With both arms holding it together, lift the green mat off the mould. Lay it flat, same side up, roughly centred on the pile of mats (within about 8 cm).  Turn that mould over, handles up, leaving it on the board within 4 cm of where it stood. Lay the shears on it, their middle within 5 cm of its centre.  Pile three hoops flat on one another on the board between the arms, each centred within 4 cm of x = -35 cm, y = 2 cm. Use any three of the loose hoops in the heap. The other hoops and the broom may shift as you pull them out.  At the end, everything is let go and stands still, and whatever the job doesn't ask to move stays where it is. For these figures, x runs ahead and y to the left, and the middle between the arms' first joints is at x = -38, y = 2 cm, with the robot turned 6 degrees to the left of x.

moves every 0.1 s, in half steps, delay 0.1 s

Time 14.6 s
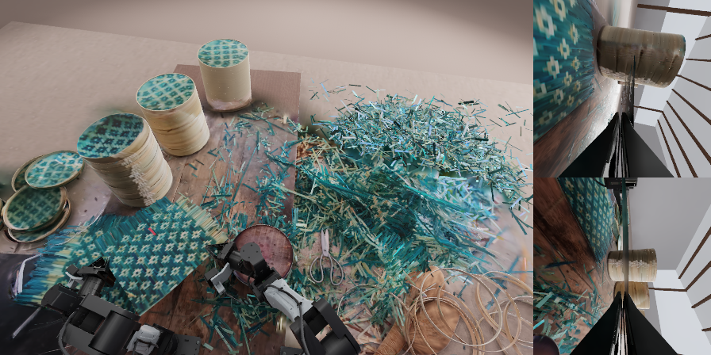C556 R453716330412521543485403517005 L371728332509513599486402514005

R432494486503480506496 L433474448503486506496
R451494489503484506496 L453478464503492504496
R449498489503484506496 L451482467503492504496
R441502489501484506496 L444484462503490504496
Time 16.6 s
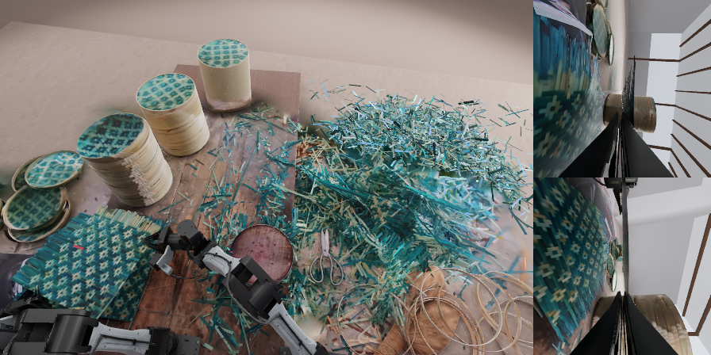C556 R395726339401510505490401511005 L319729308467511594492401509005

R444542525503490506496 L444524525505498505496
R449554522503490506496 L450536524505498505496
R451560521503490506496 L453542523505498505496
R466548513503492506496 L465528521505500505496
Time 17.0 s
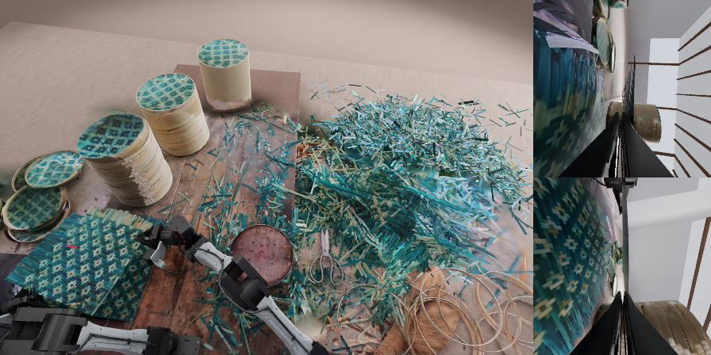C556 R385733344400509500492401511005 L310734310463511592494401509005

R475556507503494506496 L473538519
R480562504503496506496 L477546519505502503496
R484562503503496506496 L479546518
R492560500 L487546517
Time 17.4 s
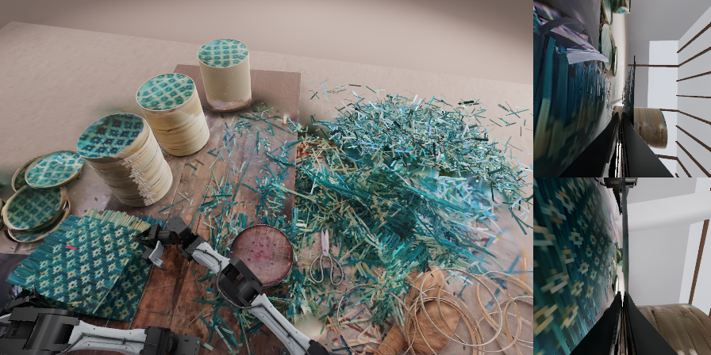C556 R380741347400507498493401511005 L306741311461510591495401509005

R497544494507496493520 L492526514502504500519
R499534494511496482520 L492508514500504500519
R499532492517494470517 L492500514496504499517
R499520492523492469500 L488500512494502499500
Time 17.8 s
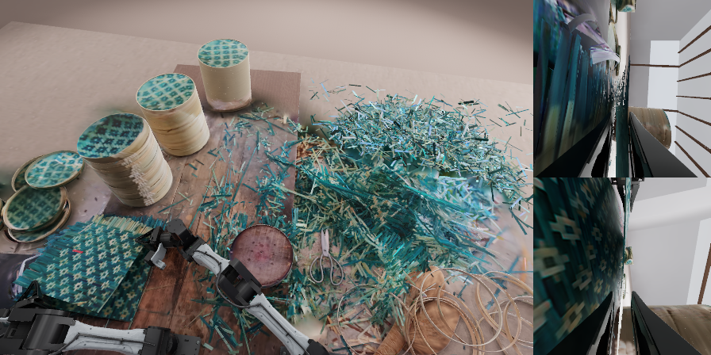C556 R380751348401515499485402513024 L307747311462511592492401509024

R500500492527490472500 L485494509493500503500
R502496491526490475500 L482486503491500508500
R518492486521490484500 L478480490494500509500
R529480482517490495500 L471476475494498513500
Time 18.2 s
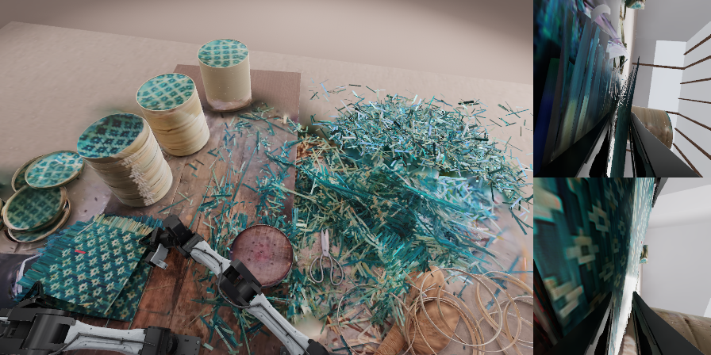C556 R382756348406533500467406507026 L308749312464516592486402512025

R541472478515490501500 L469476463496500513500
R546470473511490506500 L466478449496498513500
R545470479512490510500 L466478449496498513500
R540466484513490514500 L470480459498500513500
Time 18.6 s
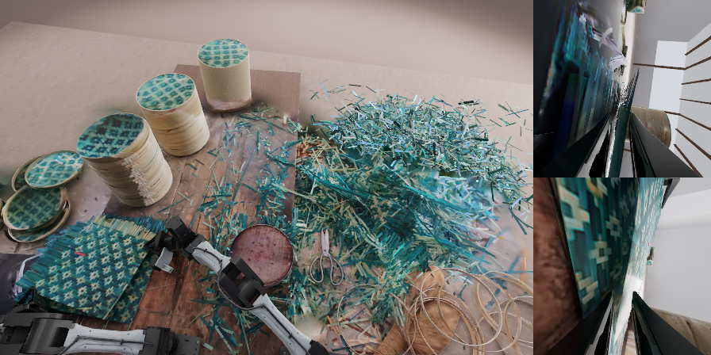C556 R388757344408539499461408505026 L305749306464517592486402513025

R532464486513490514500 L476484468498502513500
R518462486511490514500 L480486481498502513500
R513460485511490514500 L481492485498502511500
R511460484511488514500 L481494487498502509500
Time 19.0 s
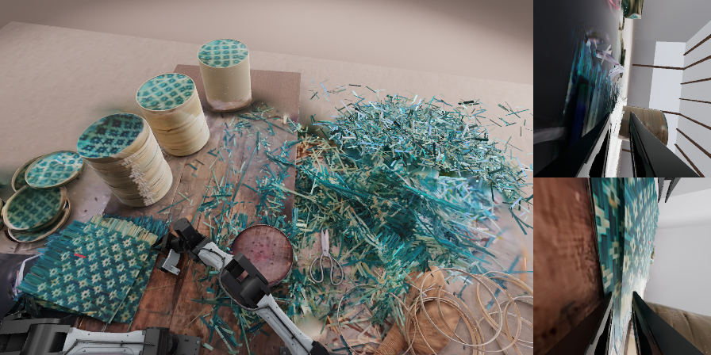C556 R394758344408539501461408505026 L303747300463516592488402512025

R515460483510488512500 L479494486498502509500
R515460485510488512500 L478496482498500509500
R515458485509488513500 L480500481498500509500
R515458485509488515500 L482502481497500507500
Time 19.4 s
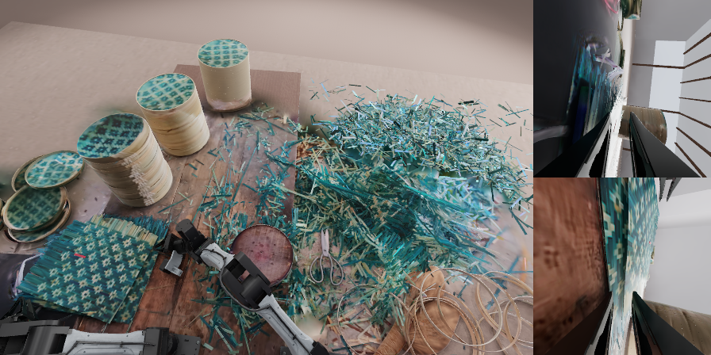C556 R396758343408540501461408505026 L302746298464516592489401512025

R508456486511488514500 L482504489497500507500
R502452487511488514500 L485504495497500507500
R498452488511488516500 L485506499497500507500
R498452488511488516500 L486506501499500506500
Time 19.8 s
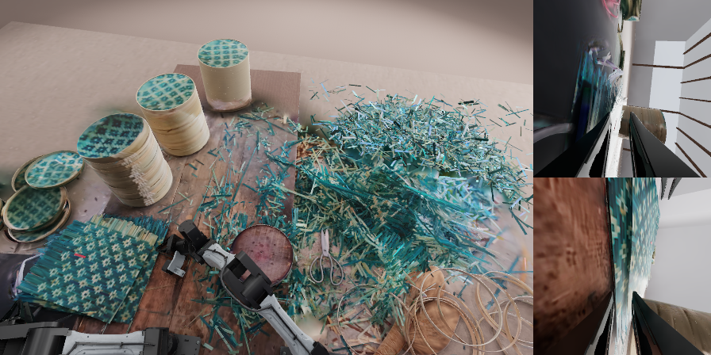C556 R398759343408540501460408506026 L302746296464516592489401513025

R498452488511488514500 L484504499499500506500
R498452488511488514500 L484504499497500507500
R494454491511488514500 L485506499499500506500
R493456495510492512500 L492508500
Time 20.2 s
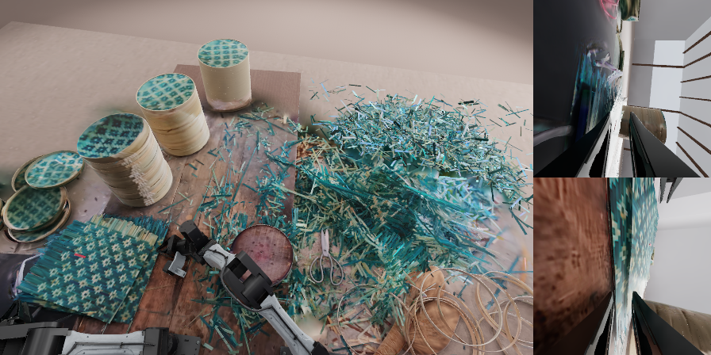C556 R399758342408539499461408504026 L301745296464515592491401513025

R491464498508494511500 L496510501
R494478499505498507500 L498504500
R498492500
L498496500
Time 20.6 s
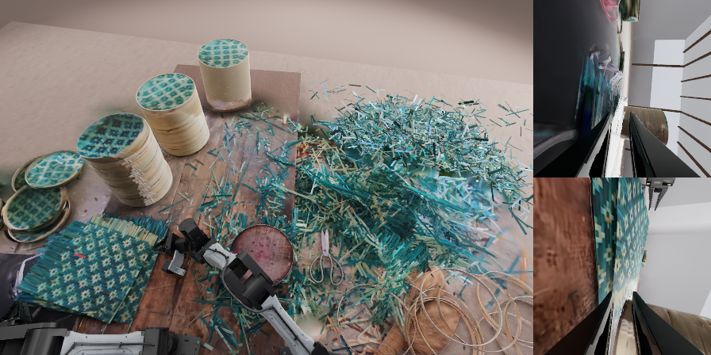C556 R398752341406533498467406499026 L300747296463515592492401513025

R500508500
R500508500
R500508500
R500506500
R500506500
R500506500
R500506502
R502506502
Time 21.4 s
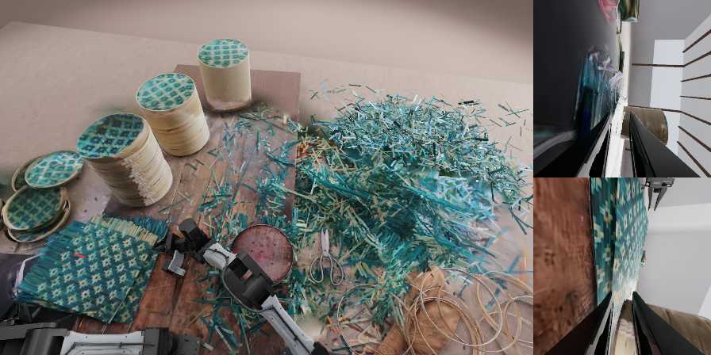C556 R398752341406533498467406498026 L300746296463515592492401513025

R502506502
R500506500
R500506500
R500504502
R500504502
R500504502
R522498508486504490500 L522486506500502498500
R542492516474510482500 L541472513
R563488523463516478500 L565466520499506496500
R572478527459520477500 L576458526500508498500
R576476526457522478500 L579460530500510500500
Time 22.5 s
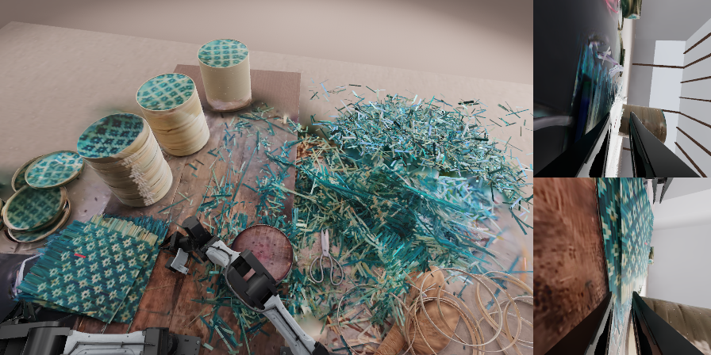C556 R404753343409540498460409512026 L305745296464516592489401513025

R575484518455522476500 L584470535502512500500
R577494508453524476500 L589480538502512498500
R578498504451524477500 L586482537502514500500
R578496502451526477500 L584480537502514502500
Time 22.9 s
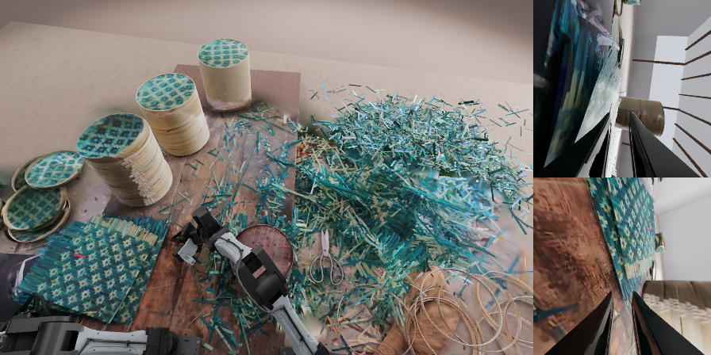C556 R415750348413549500454418534026 L317741301468516593487402513025

R578492504451528479500 L584480537503514504500
R580488501453530478506 L586484537503516504505
R579486499454532480506 L586484537503516504505
R579486497454532480500 L584484537503516506500
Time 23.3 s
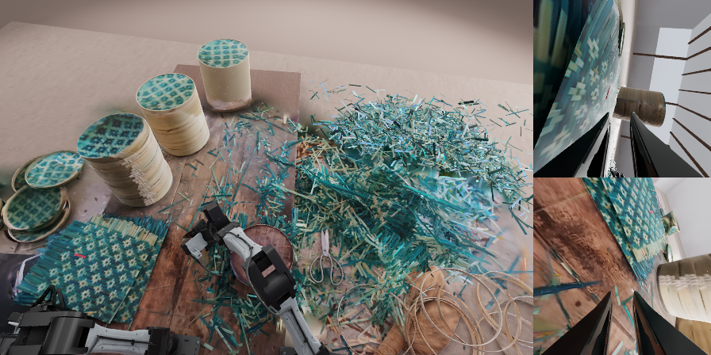C556 R427748350419558501453433558030 L330740307474516595486402513029

R579486497454534482500 L586486537503516506500
R580486495454534482500 L586488537503518506500
R580488493456536482500 L584488535503518506500
R580486491456536482505 L586488535503520506505
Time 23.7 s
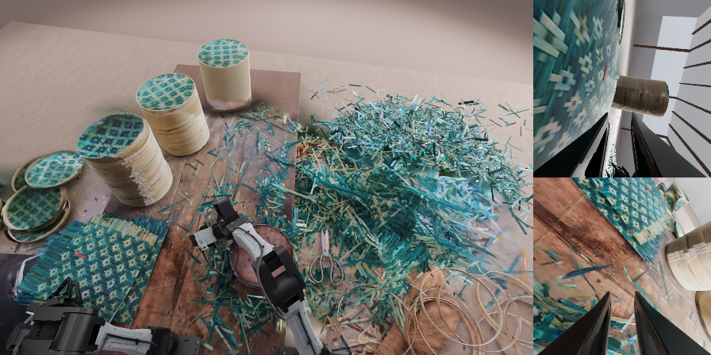C556 R439745351424565503460451577031 L342739312482515597486402513030

R580486491458538484505 L588490534505520507505
R579486489458540484500 L588494532505520507500
R579486489458540484500 L588496532505520505500
R579486489461542485500 L585494531505522505500
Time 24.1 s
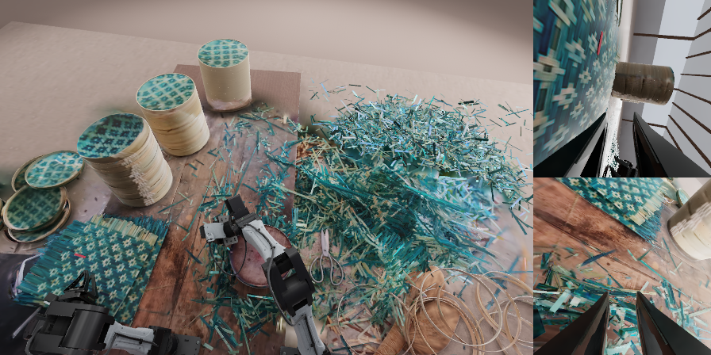C556 R451743351431572504474469591036 L355739318491514599488401513034

R579486489461542485500 L585490531505522505500
R579488489462544485505 L587492528505522505505
R577486489463544487505 L588496526505524503505
R579488489465544486505 L588496524505524503500
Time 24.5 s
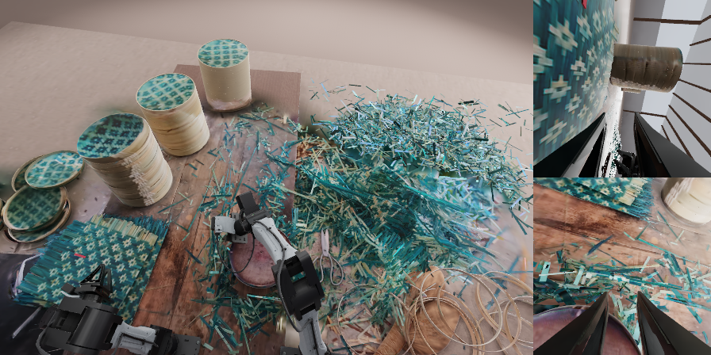C556 R462740352437577507493486599039 L367739323502512599491401512038

R579490489465546486500 L588498522505524503500
R579492489467546488500 L592498521505526505500
R579492489467548488500 L592498521505526505500
R579494489469548488500 L589498520505528505505
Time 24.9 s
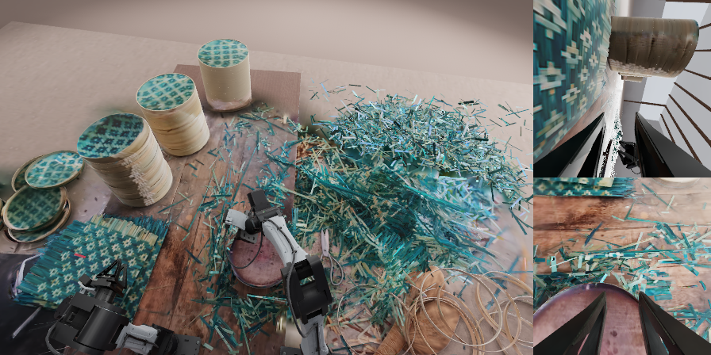C556 R474738352444582509517500599043 L380739327514511598492401512039

R578492493471548487500 L591498517505528505505
R580496493473548487506 L590498513505530505505
R580498493473550489506 L594500511505530505500
R582500495475550488505 L593500509507532505500
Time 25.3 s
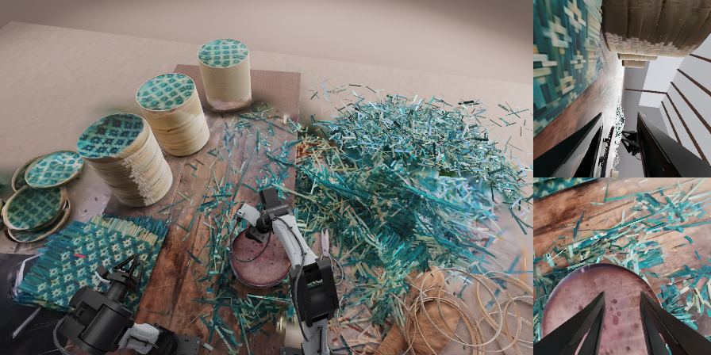C556 R486737353452587512541510591047 L393739330529510595495401512045

R582500495477550488500 L597504508505534503500
R585502496479550488500 L597502506505536503500
R585504496479552488500 L598504504505536503500
R587508498479552488500 L600506501505538505500
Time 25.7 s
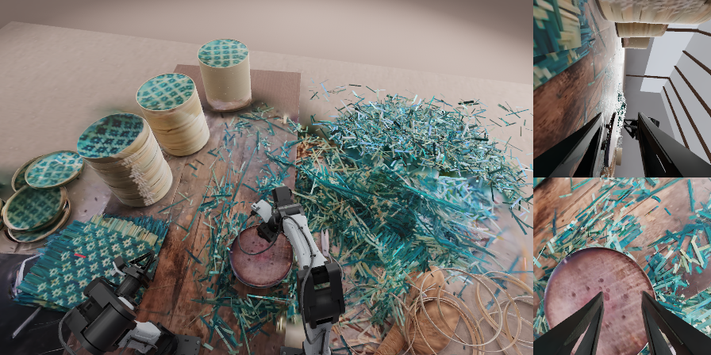C556 R499737355460591516564515576050 L407740333546509588499401511045

R587510500481550487500 L602506499505540505500
R562508496486536490500 L571504497505528503500
R562510494486534490500 L570508493504528501500
R564512496486536490500 L578512491502532502500
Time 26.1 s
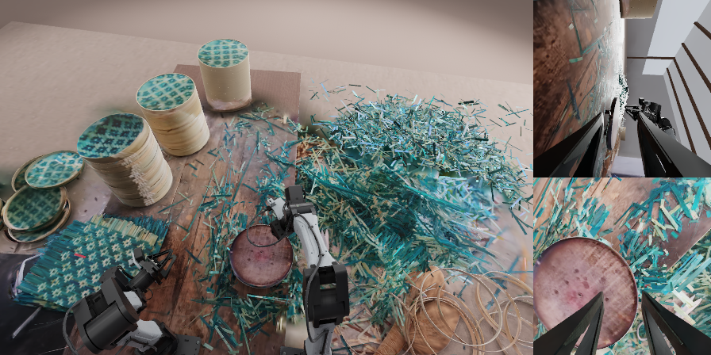C556 R511738356470594518581515557050 L421740334562509578503400509045

R558512495488530492500 L573512490502530500500
R566518496488532490500 L577512487502532502500
R570524495486534490500 L579514487502534502500
R562526494486530490500 L573512488501530504500
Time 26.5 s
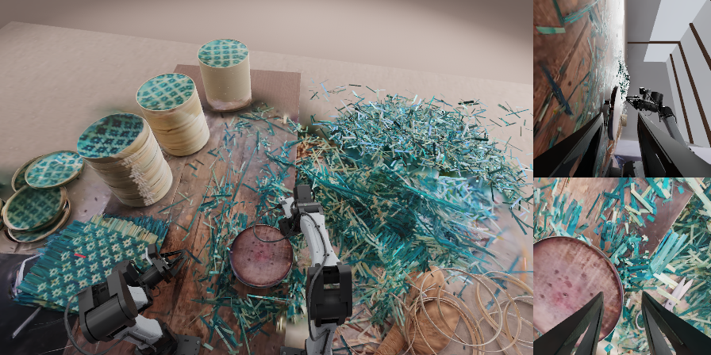C556 R520739357477595519590514542050 L432742333574509566504400508045

R568534491484530491500 L577516487503534504500
R569544489482530491500 L575518488503534506500
R563548488480526492500 L565520490501528506500
R566556485478528492500 L570524485501530506500
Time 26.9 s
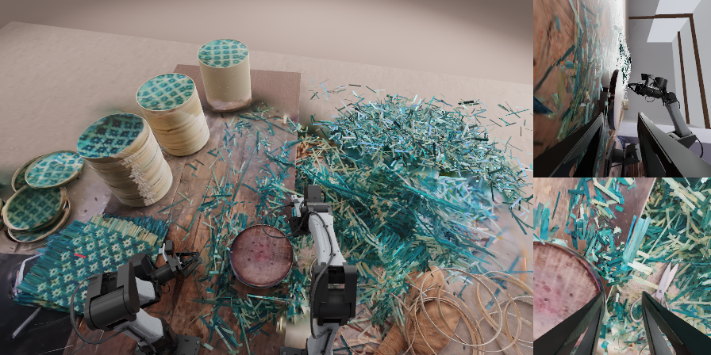C556 R531740357484597519596511526050 L445744331586509550507400507045

R568562481478526492500 L572530482497528507500
R564558482478524492500 L568534485497526507500
R569562479478524492500 L573532486500524508500
R571568476476524492500 L573532490502522510500
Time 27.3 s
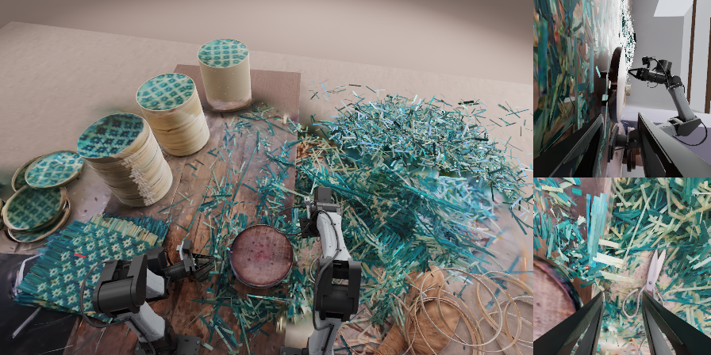C556 R541746356490598515599508511050 L458747328594511532509401507045

R555558477480518494500 L554524494501514508500
R550556474480516494500 L546514506501504506500
R542554474481512495500 L536506516503496504500
R540554476481512497500 L536504520503492504500
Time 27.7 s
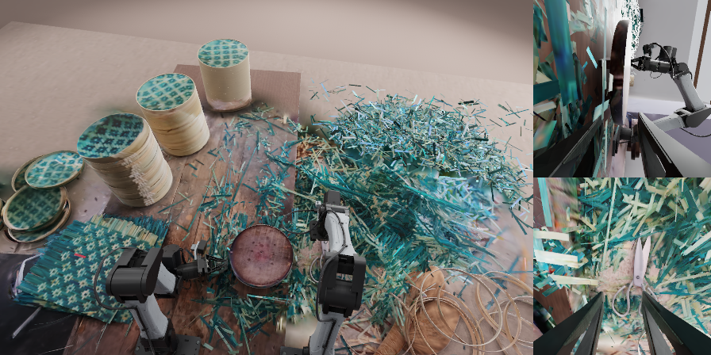C556 R550752354495599509600505500050 L467751326597514522513401506045

R532554478481510497500 L530498519502492502500
R526548479484508499500 L520494521504492501500
R519542480485504499500 L516496517502492502500
R517538481488502500500 L513500514500492502500
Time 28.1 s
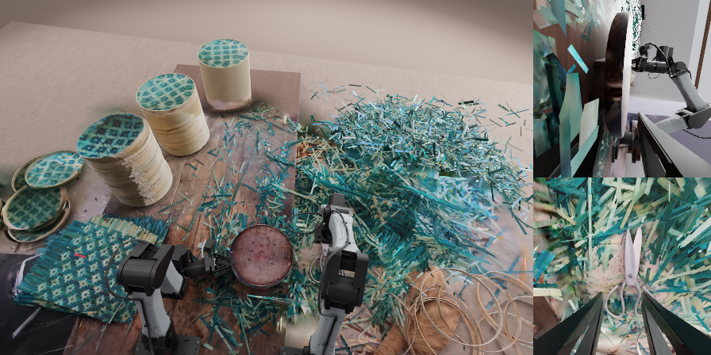C556 R555757352496600504600504494050 L473751328597514522513401506045

R515540481488502500500 L512502510500494502500
R515540481488502500500 L512504508498494502500
R513540481486502501500 L511504506498494502500
R509536484488500500500 L507506505498494502500
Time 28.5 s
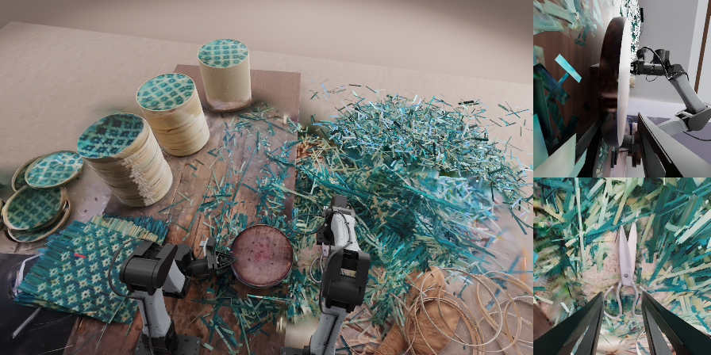C556 R557759351496600503600504492050 L475751329596514523513401505045

R507534484488500500500 L505506503
R507532484490500500500 L505506505
R505530485490500500500 L503504504
R505530485490500502500 L502506502
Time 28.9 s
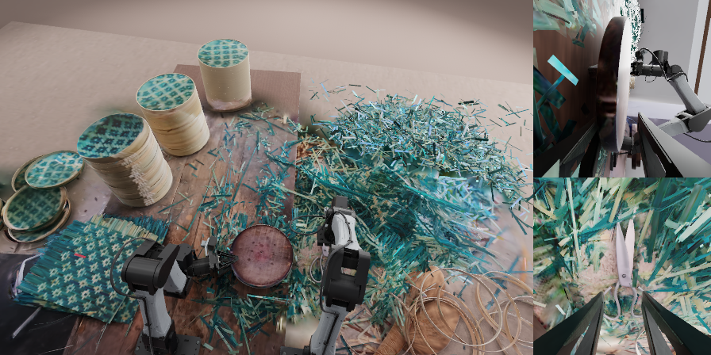C556 R558760351497600501600503491050 L476751330596514523513401506045

R504528487490500502500 L498506502
R501526485490500502500 L498506500
R501526485490498502500 L500506500
R500526488490498502500 L500506500
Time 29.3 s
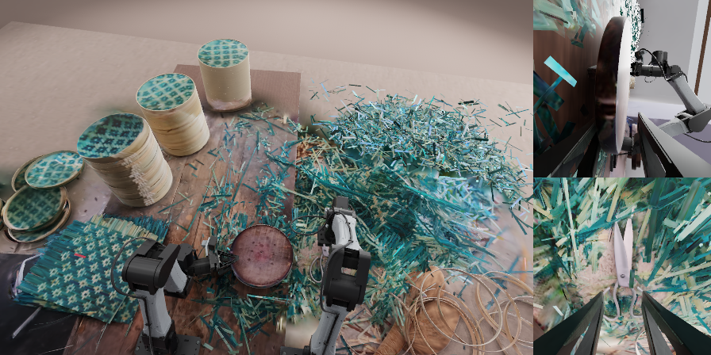C556 R559761351497600501600503491050 L476751330596514524513401506045

R500522488492498501500 L500506498
R500514492 L498504498
R501502496 L499502496
L499502496
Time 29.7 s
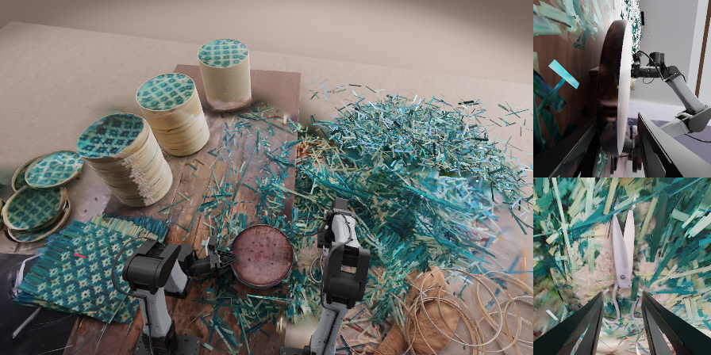C556 R559764350496600498599503490050 L476751331596515525514401506045

hold
hold
hold
hold
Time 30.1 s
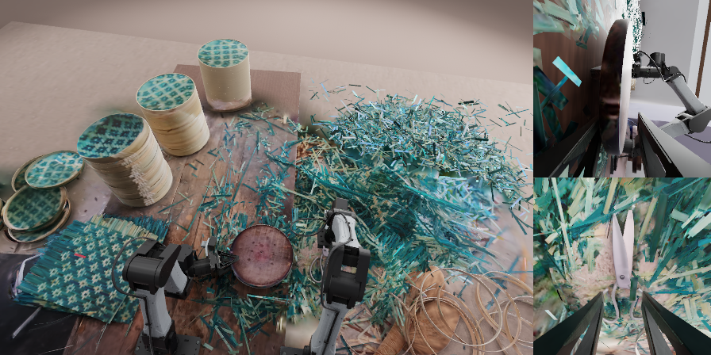C556 R559764349496600498600503491050 L476751330596515525514401506045

R502518500
R506536499
R506552499500500500495 L500500500502500500495
R506562499500502500495 L500500500502500500495
R503554504502500500493 L500500500500500500492
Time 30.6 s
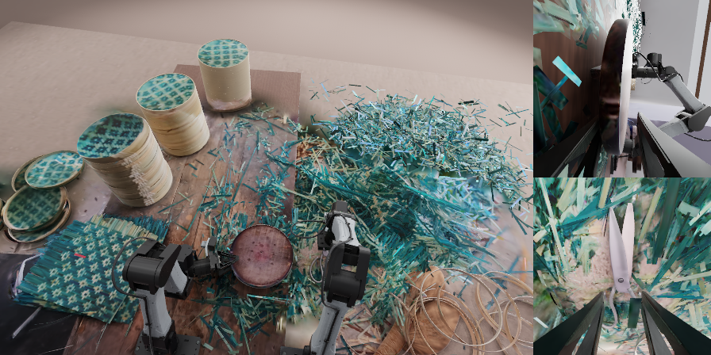C556 R559768348496600496600504491047 L476751330596515525514401506043

R502542510 L500500500500500500495
R502528512 L500502500500500500493
R502520510
R501514508504500499460 L500498500500502500489
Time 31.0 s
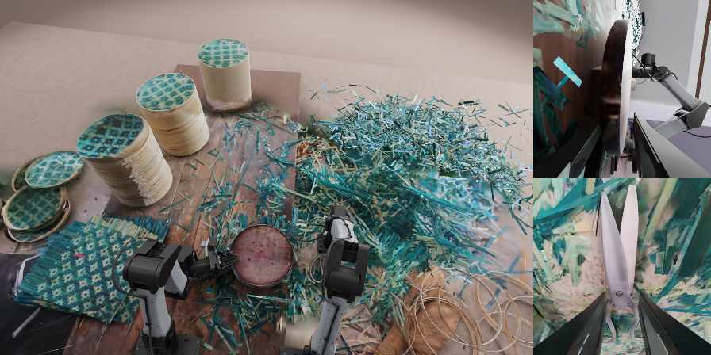C556 R560775348496600496600504491042 L476752330595516526514401506034

R501510504502500500460 L500496500502502500491
R501508504500500500475 L500496500502502500495
R500508502500502500475 L502494500
R500508502500502500475 L502494500
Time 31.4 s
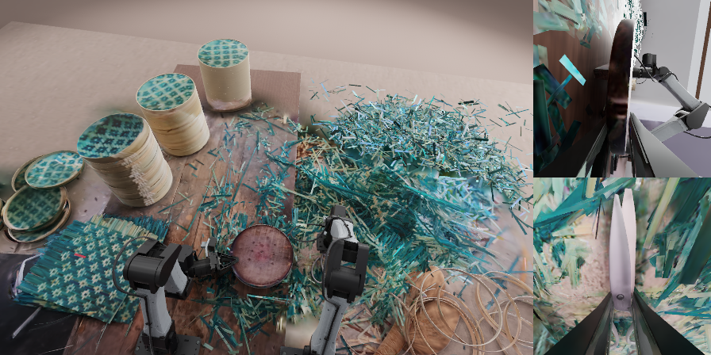C556 R560775349496600497600503491026 L476752330595516526515401507024

R500508502 L502494500
R500504502 L502492500504502499488
R500500502 L502488500502502498488
R500482500 L500480500502500498479
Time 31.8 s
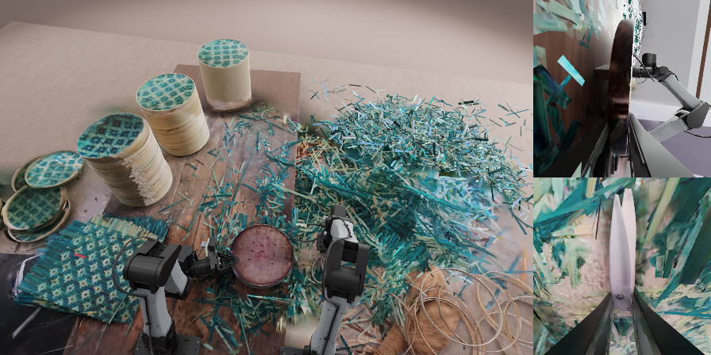C556 R560775349496600497600503491026 L476752330596515525514401506021

R500464502 L500480498497500496481
R500432502 L500464498497500496482
R500400502 L499450496497500494483
R501370506 L499426496499500492490
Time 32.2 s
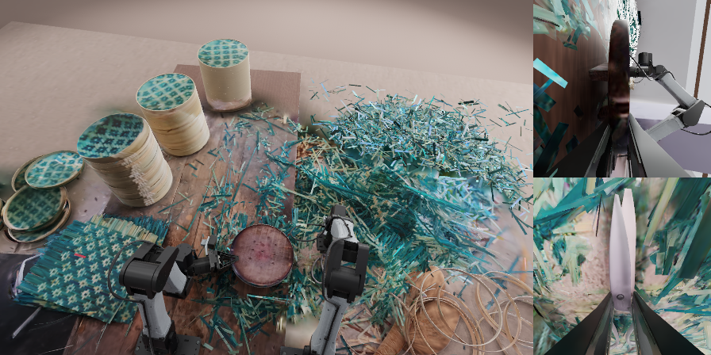C556 R560774348496600495600504491026 L476748330596514525513401505018

R501348506506500499490 L502408498502500489490
R501344504508502499490 L503398504510502488490
R500352498506502499490 L503396506514502487490
R496392491 L503426506512504490490
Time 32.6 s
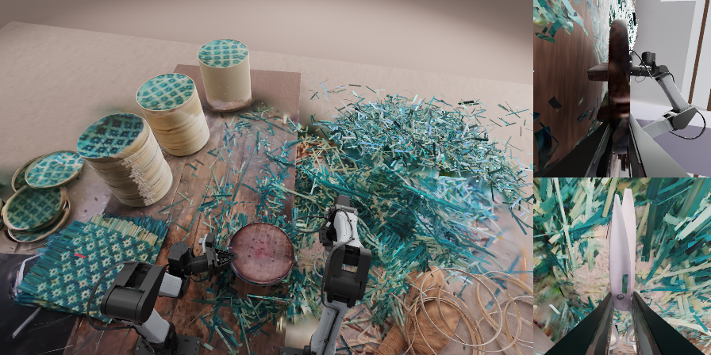C556 R560759351496600496600504491026 L476738329596513526511401510018

R495426487 L503448507511504492490
R495448485 L504460509513504493490
R498452490 L504458509517504493490
R500452498508500499490 L504452511521504492490
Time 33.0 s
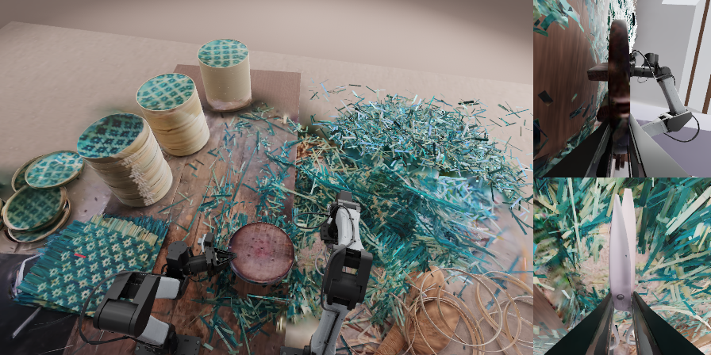C556 R560754349496600494600504491026 L476736328596513526510402514018

R500452500508500499490 L504452511523504494490
R500454502508502499490 L504452511525504493490
R501464504508500499490 L504454509525504493490
R501482506 L503462506523504494490
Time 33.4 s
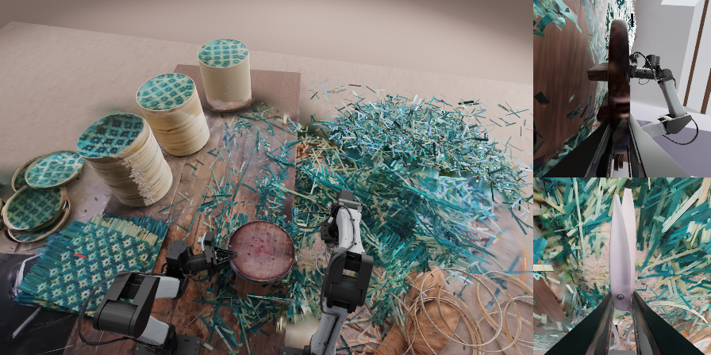C556 R560749349496600496600504491026 L476734329596512526509401513018

R501498504 L500474502516504497490
R500506502 L500484502512502498490
R500506502 L499494504506500499490
R500506502 L497500505
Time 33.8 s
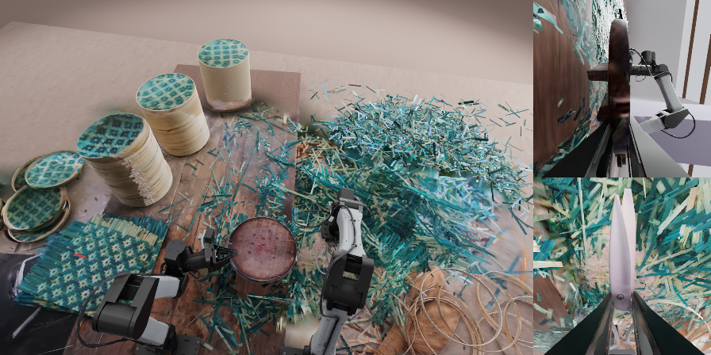C556 R560747349496600498600503491026 L477730329597507523506400505018

R500506502 L497506507
R500506502 L497510507
R500506502 L499510504
R500506502 L499510504
R500504502 L499510504
R500504502 L499508504
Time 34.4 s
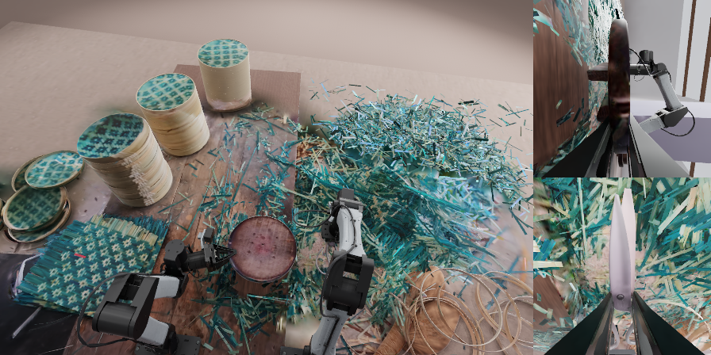C556 R560747349496600498600503491026 L477729329597506523506400503018

R500504502 L499504504
R500504502 L499502504
R500504502
R500504500
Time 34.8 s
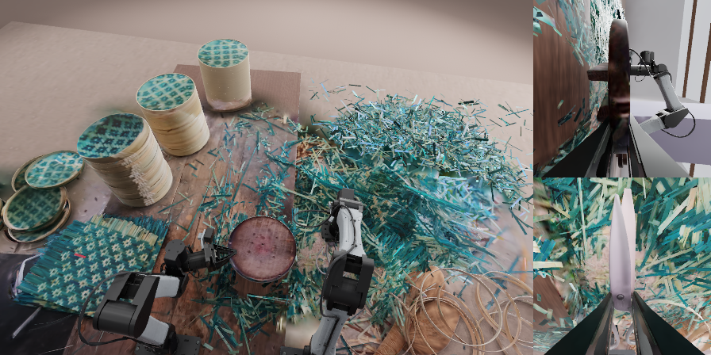C556 R560747349496600498600503491026 L477730330597507524506400504018

R500504500
R500504500
R500504498
R500504498
R500504498 L500492498505500507490
R500504498 L500482500511502514490
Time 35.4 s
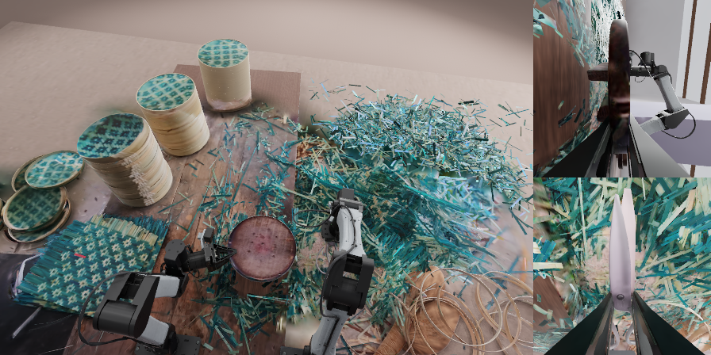C556 R560747349497600498600503491026 L477730330597507525507400504018

R500504498 L502470498516502519490
L503462495521504523490
L503470493517506527490
L506480489512506530490
